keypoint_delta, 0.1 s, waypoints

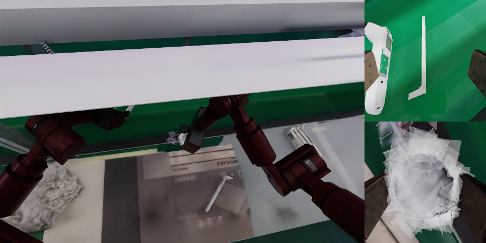R 77 634 237, -16 99 6, 33 0 94, 52. L -195 577 325, 28 77 58, 91 0 -42, 74. Base. Head -10 64. Camera 655, 7 89 44, 100 -8 0

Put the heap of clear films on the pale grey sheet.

R500500501515500539487500461 L501499500503501497495501503 E501499
